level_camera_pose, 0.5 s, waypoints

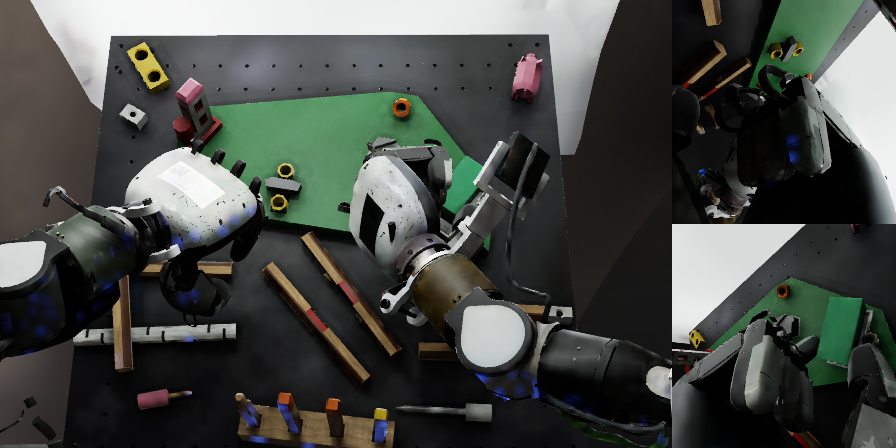R 86 790 342, 23 95 23, 76 -2 -65, 27, tips 40 97 66, 43 44 72, 23 74 2, 36 73 -13, 47 71 -29. L -121 777 268, 48 84 -27, 39 7 92, 22, tips 35 -96 76, 32 -45 78, 25 -73 17, 41 -70 5, 56 -67 -8. Camera 854, -3 93 37, 100 3 0
R521697335523595523576498435027t500500500i500500500m500500500r500500500l500500500 L470694317548584473539507592022t500500500i500500500m500500500r500500500l500500500

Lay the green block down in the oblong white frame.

R521698335523595523576498435000 L482699305531577444581509558028
